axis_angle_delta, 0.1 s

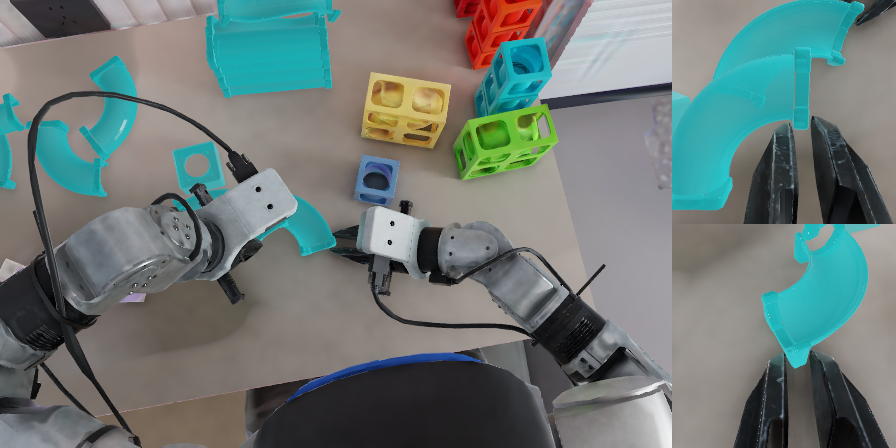R 211 -4 12, 31 83 -47, 94 -35 -1, 11. L 223 91 72, 13 -32 -94, -92 -39 1, 8. Camera 99 22 709, 19 -4 -98, -20 -98 0

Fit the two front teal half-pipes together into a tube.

right rotation: -0.76 0.62 -0.20 0.1; gripper: 0.0
left position: -0.2 -1.1 -0.3; rotation: 0.09 -0.11 -0.99 3.5; gripper: 0.0
